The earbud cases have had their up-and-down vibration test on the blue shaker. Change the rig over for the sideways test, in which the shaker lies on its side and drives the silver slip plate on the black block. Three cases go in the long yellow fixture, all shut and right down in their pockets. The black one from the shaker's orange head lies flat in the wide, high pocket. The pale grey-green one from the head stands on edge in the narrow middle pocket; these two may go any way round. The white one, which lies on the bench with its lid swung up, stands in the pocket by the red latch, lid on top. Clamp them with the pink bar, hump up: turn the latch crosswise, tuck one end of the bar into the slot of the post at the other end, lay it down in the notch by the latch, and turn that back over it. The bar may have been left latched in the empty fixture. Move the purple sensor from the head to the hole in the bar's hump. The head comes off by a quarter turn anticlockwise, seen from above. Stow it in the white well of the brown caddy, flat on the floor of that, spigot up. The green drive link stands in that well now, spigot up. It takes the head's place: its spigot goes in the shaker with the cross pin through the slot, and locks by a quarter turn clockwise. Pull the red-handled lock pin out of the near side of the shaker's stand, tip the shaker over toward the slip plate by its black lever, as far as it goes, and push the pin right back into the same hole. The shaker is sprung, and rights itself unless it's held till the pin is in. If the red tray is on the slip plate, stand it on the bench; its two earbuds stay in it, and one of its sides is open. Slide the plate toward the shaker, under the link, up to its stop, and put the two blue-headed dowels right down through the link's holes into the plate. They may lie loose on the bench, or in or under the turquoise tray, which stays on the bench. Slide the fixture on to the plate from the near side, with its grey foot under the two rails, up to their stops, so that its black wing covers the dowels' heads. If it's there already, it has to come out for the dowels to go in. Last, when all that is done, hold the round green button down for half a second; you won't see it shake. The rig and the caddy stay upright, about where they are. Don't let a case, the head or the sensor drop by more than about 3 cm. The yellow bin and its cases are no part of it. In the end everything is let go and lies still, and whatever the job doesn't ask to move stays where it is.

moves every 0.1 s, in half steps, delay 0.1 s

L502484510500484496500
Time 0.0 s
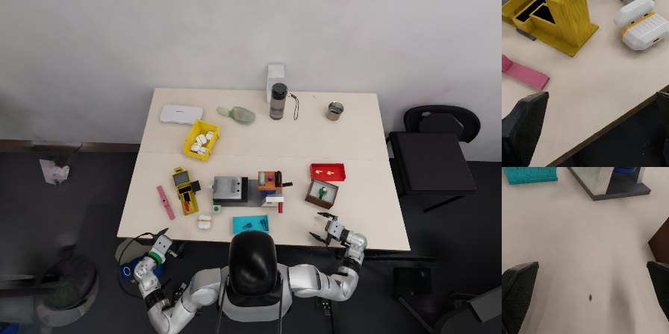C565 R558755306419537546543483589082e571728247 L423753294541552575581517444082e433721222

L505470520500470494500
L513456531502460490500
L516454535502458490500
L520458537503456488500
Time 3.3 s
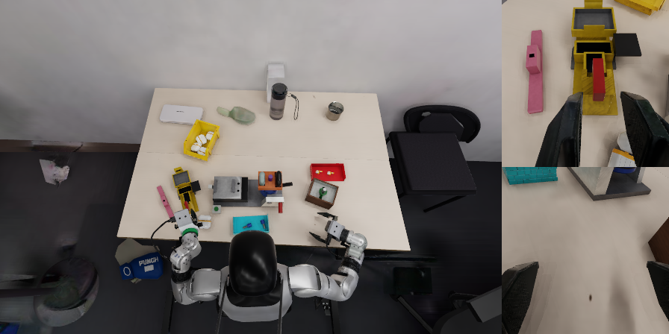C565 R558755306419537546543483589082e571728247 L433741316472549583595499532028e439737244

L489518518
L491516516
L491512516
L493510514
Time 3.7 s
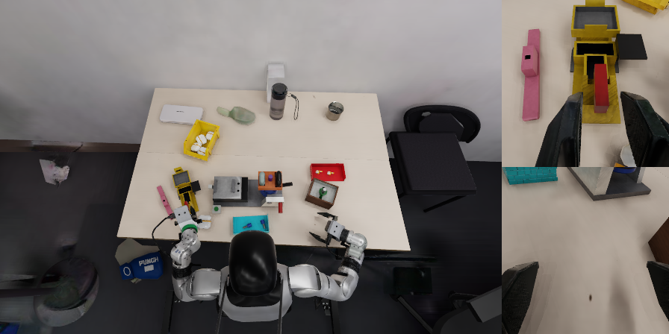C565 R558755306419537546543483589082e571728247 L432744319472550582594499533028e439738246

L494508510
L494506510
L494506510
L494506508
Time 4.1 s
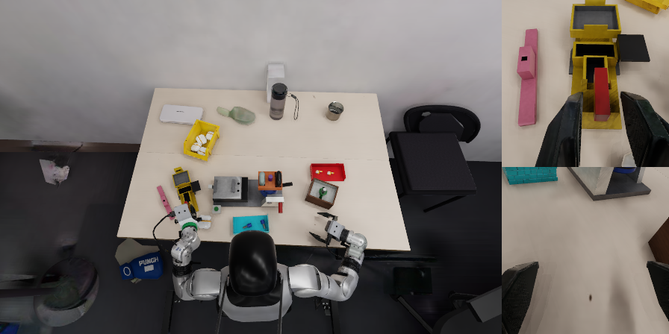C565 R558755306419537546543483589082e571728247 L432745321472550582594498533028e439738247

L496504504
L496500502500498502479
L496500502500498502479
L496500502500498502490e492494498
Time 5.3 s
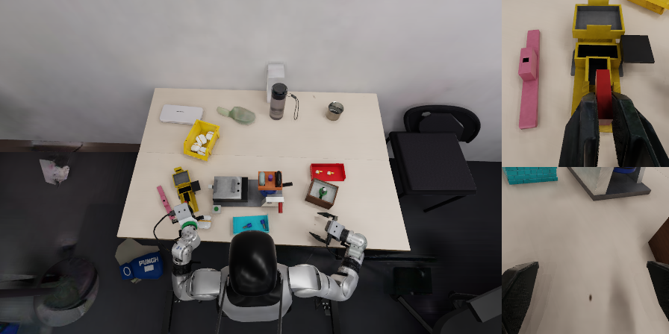C565 R558755306419537546543483589082e571728247 L431745322471550582594499534010e437736246

L504500502500532500500
L502500502500542500500
L502500502500542498500
L500500502500542498500
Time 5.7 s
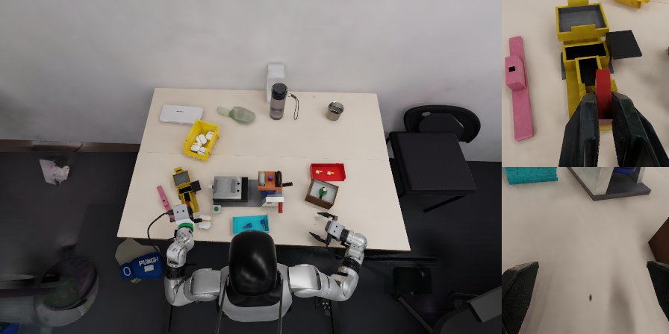C565 R558755306419537546543483589082e571728247 L432745321490550586599499512010e432731242

L500500500502542498500
L498500500502542500500
L498500500500542500500
L498502500500542500500
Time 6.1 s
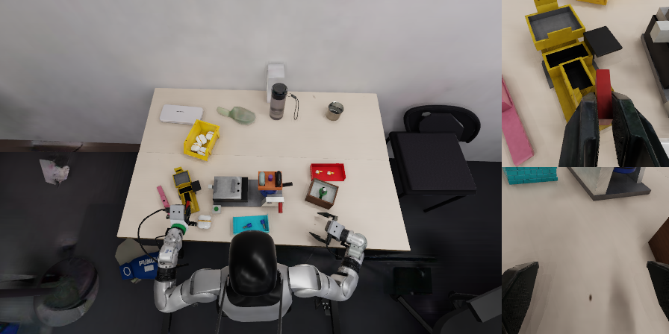C565 R558755306419537546543483589082e571728247 L433745321514549586599498485010e427724239

L498502498500542500500
L496502498500542502500
L496502496500542502500
L496502496500542502500
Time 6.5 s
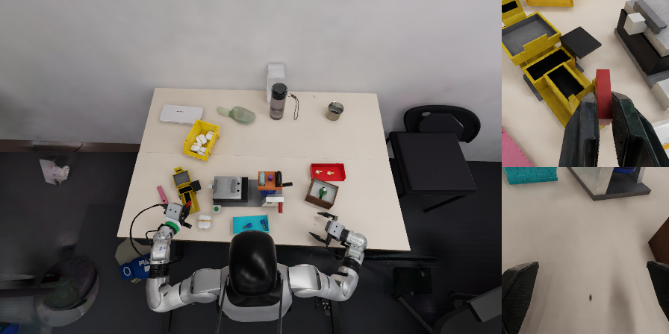C565 R558755306419537546543483589082e571728247 L434745321537549579591498459010e424720241

L496502496500542500500
L496502496500542500500
L494504496500542502500
L494504494498542502500
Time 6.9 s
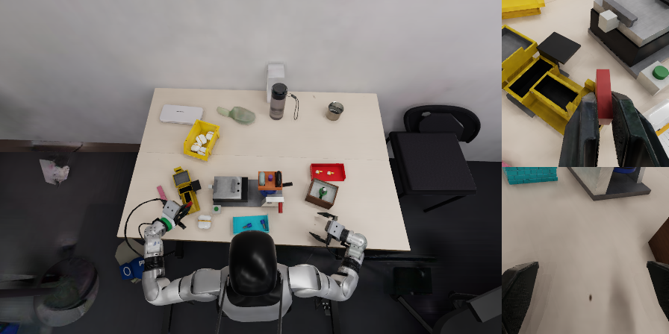C565 R558755306419537546543483589082e571728247 L435745321558548567577497436010e422718247

L494504494498542502500
L492504492498540502500
L492506492498540504500
L490506492498526504500
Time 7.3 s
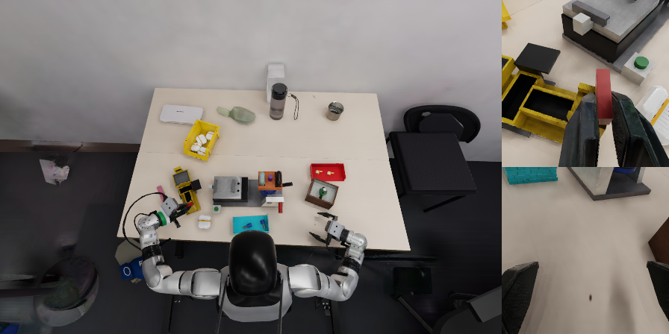C565 R558755306419537546543483589082e571728247 L435745321573547549557498418010e423717256

L492508494498512502500
L494504494
L496502498
hold
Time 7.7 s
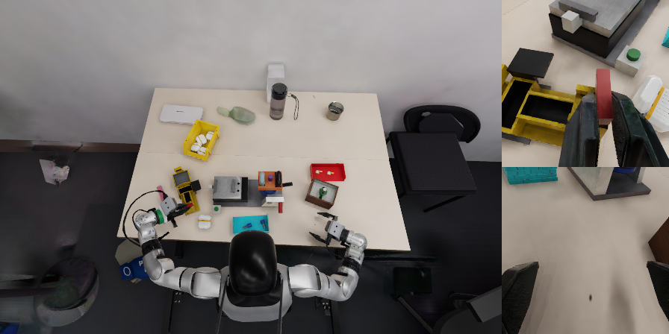C565 R558755306419537546543483589082e571728247 L434745321575548545552499414010e423717260

hold
hold
hold
R475494487 L500502500500498500518
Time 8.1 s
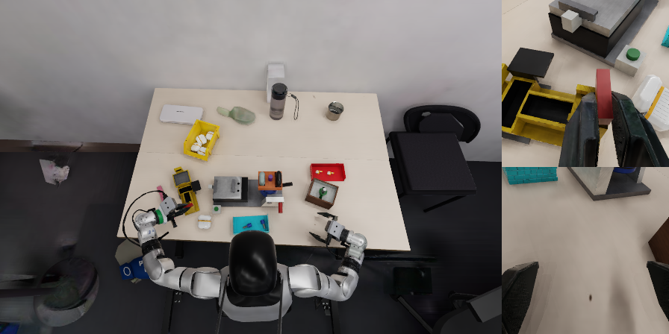C565 R558755306419537546543483589082e571728245 L434745320576548545552498414010e423717260

R447488474502498498500 L500500500500498500518
R427480467504496496500 L500496502502500500511
R447482484506496496500e502482458 L500494504
R447484487504496496500e503482468 L494480500
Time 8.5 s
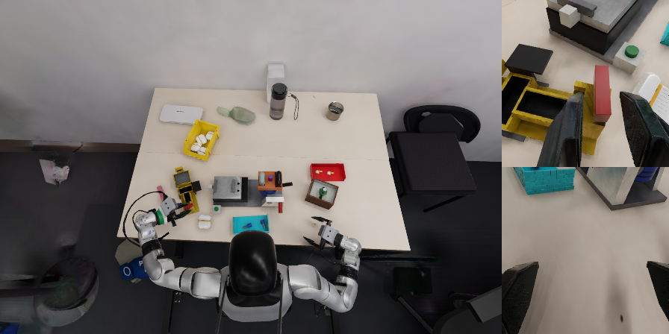C565 R549753301420538546542481589082e570726238 L434746320575548545552497415027e423716260

R435486485502494498500 L488468493e486470491
R419482480500494500500 L486454491e484462489
R443490485 L494468496
R442492491498494500500 L502486500
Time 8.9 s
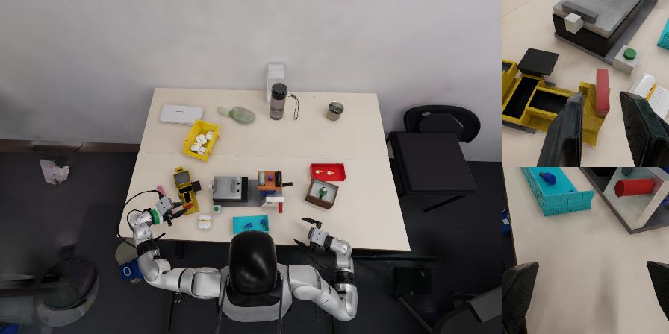C565 R538751298419539543539480590082e570724234 L432740319575549545553498415027e421713259

R432494493498492498500 L502496500
R416494490496490498500
R442498491496494498500
R442498495496492498500
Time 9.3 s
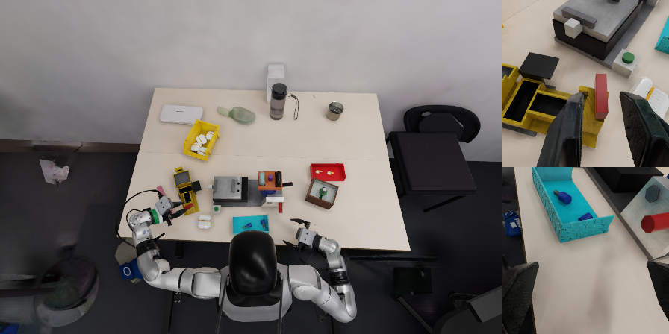C565 R527749297417539539535482592082e570724234 L432740319575548545552497415027e421712259

R432498497496490498500 Le496486496
R416496496494488498500 Le496484496
R442502493494492498500
R442502495494492498493
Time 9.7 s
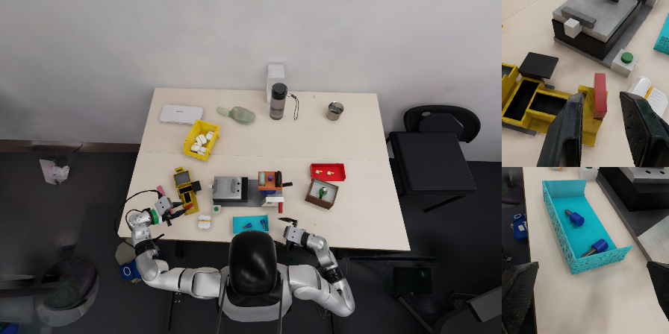C565 R516748298415541534530483594082e570727239 L432740319576548544552497415027e421711259

R432502499494492498493
R416498498494490498500
R442502493494494498500
R442504493492494498494
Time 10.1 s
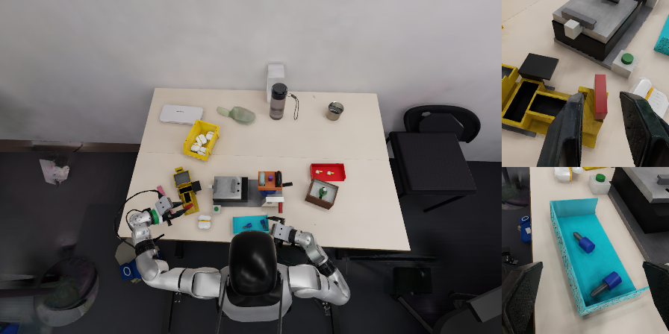C565 R504747298414542529525485596076e568731247 L432740319576548544552497415027e421710259

R432502499494494498494
R416498500494490498500
R444506493494494496500 Le496486498
R444506493494494494494 Le496486498
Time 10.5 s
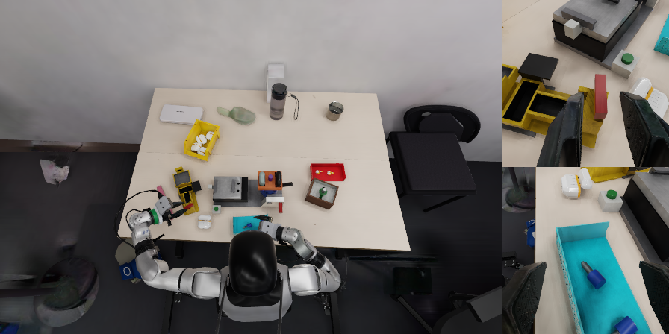C565 R493746299413543524521487597071e562736257 L432740319575548545552497415027e421710259

R434502499494494494494
R416496504496492496500 L502504498
R448508500494496494500
R448512500494496490495
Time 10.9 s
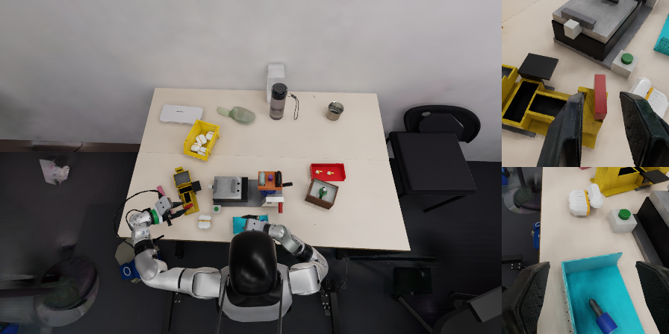C565 R481746300413545520517489598065e553739268 L432740319575548544552497415027e420709259

R438506505494494490495
R420500508494492490500
R450508504494496490500
R448510506495494488495
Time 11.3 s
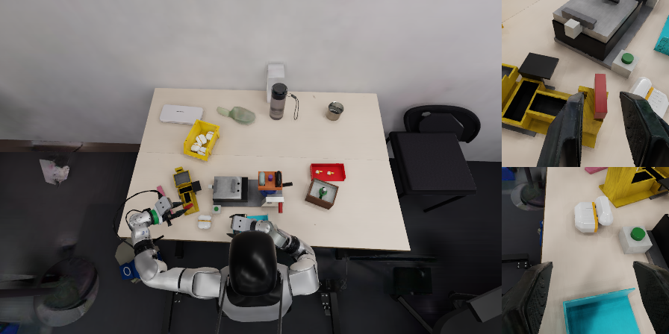C565 R470746301415550515512493599061e541738276 L432740319575548545552497415027e420709259

R438506509495494484495
R423500510495492484500
R448508506495496486500
R458510508495496486500 Le498488500
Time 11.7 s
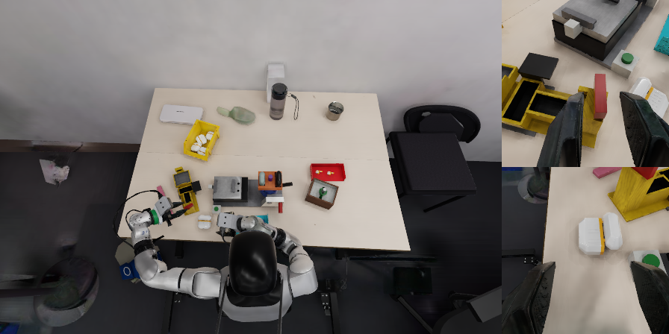C565 R460746302419557509508496600057e531734282 L432740319575548545552497415027e420708259

R460504508497496488500 Le498488500
R458498506498494490500
R466500502496494492500
R470498501498494492500
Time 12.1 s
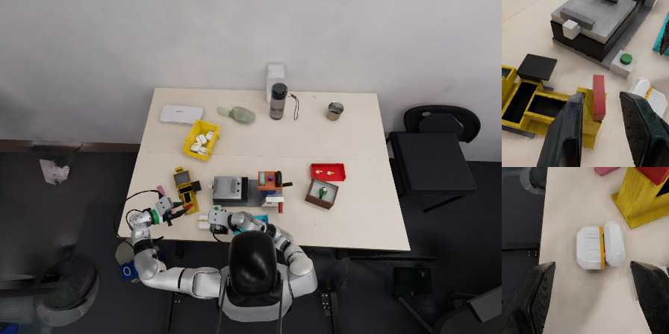C565 R454748304423563506506499600057e524731285 L432740319576548544552497414027e420707259

R472494499500494496500
R474492499500496496500
R476492499
R476492499500496498500
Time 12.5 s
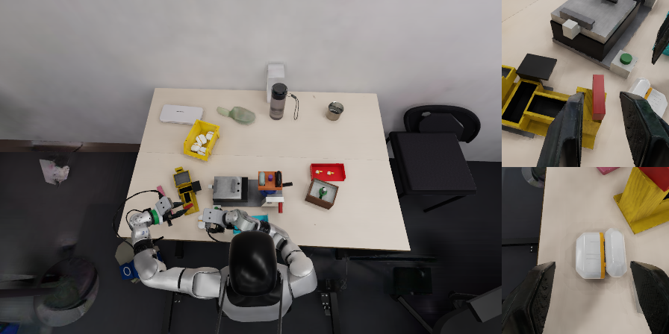C565 R450748304425566504505500600057e520728287 L432740319576548544552497414027e420707259

R476492501
R480490499
R486490497
R490488498e496488508
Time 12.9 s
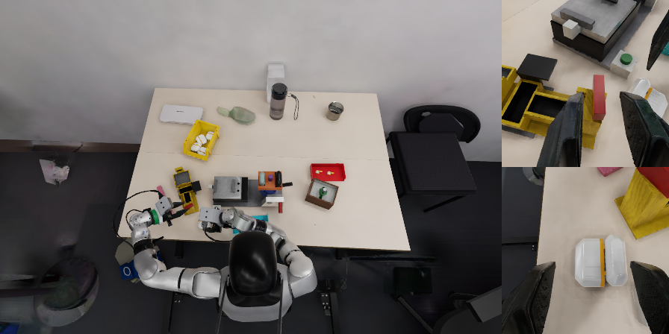C565 R449749305426567503505501600057e518726287 L432740319576548544552497414027e420707259

R490486498e496488508
R490488494504494500500
R492494494
R496496498
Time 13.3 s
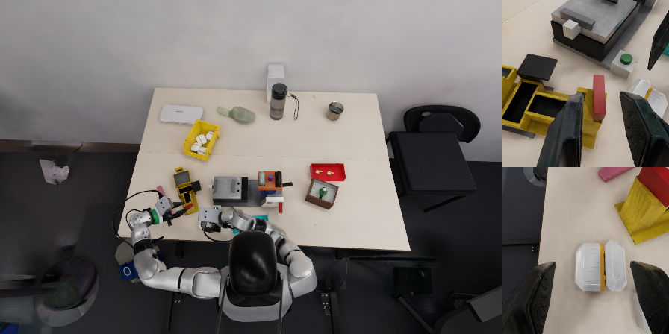C565 R448747304426567502503500600057e518725288 L432740319576548544552497414027e420707259

hold
hold
hold
hold
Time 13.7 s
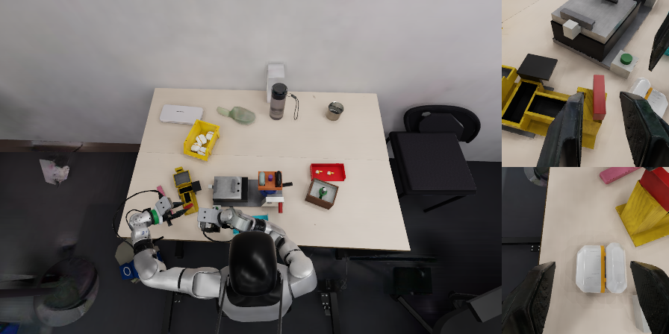C565 R447747304426567502502499600057e518725288 L432740319576548544552497414027e420707259

hold
hold
R502520500500502500500
R502538498498504500500
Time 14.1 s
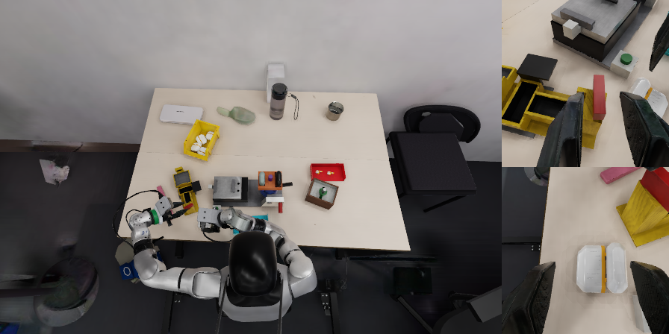C565 R447748304426567502503500600057e518726288 L432740319576548544552497414027e420707259

R502548502
R500542508
R500532510
R500528508
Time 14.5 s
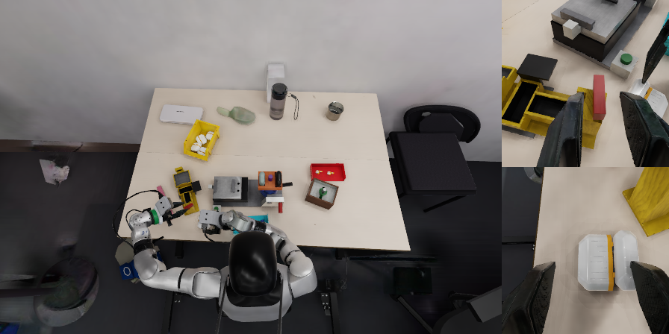C565 R447755304426567502504501600057e519728286 L432740319576548544552497414027e420707259

R502526508
R502522508
R502518508
R500516506
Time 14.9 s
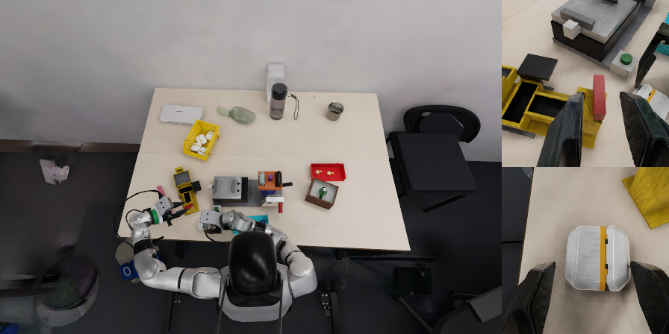C565 R448759305426567502504501600057e520729285 L432740319576548544552497414027e420707259

R500516504
R500518502
R500512502
R500506502
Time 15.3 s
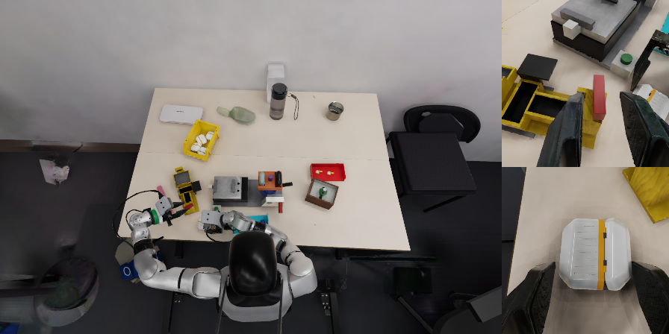C565 R448762305426567502504501600057e520730285 L432740319576548544552497414027e420707259

hold
R500502500502500502476
R500502500502500500476
R500500500502500500486
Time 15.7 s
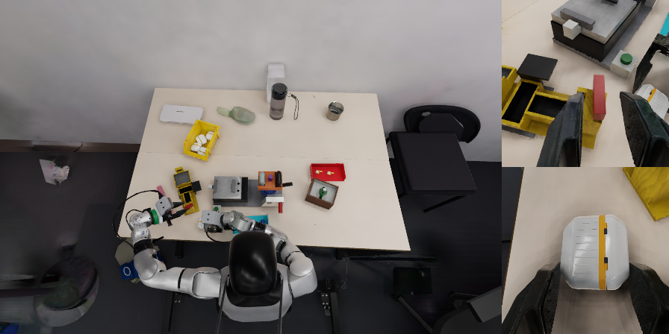C565 R448762305426567502504501600046e520730285 L432740319576548544552497414027e420707259

R500500500502500500487
R500500500502500500487
R500500500500500500487
hold
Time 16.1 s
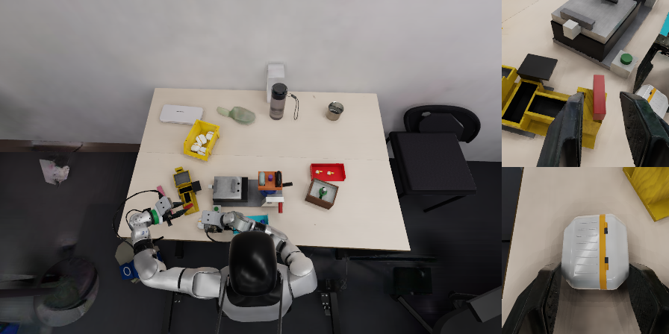C565 R448762305426567503504500600046e520730285 L432740319576548544552497414027e420707259

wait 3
R500480500 L502492498514508505500
R500460500 L504484496526518509500
R512446501508490502490 L508478494535524514500
R528446499514480503490 L510480490537524514500
R540452498522470503490 L514480491537526514500
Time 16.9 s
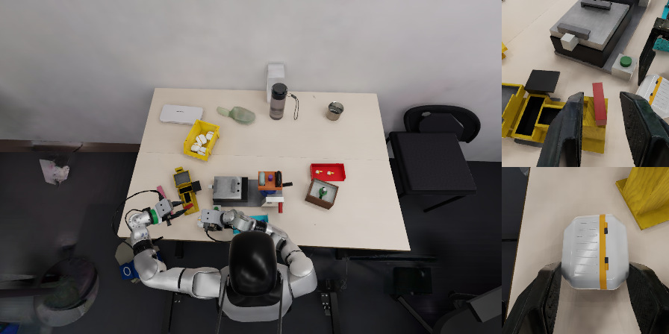C565 R451755307426567504501495600046e523728287 L433737318578545544542516411027e420708259

R542454492524464503490 L516480491537526514500
R543454490526460505490 L520482491537526516500
R543452490528460505490 L523482489535524516500
R542452492528460505490 L529484487535526514500
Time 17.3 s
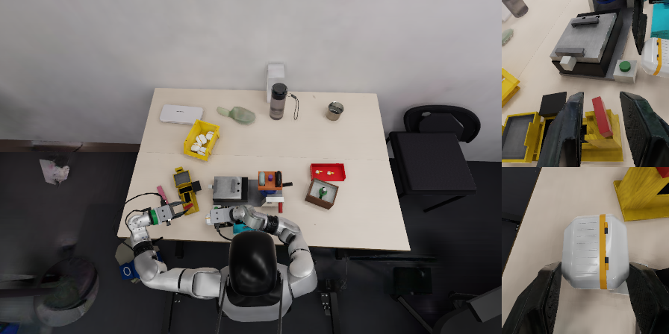C565 R460749308426567499480479596046e533724292 L436733317580542542527539412027e420709258

R544452496528460505490 L535480488537526514500
R546452498528462505490 L537480488537526514500e498492498
R546452500530462505490 L539482488537526516500e498488498
R546450502532462505490 L541480488535528514500
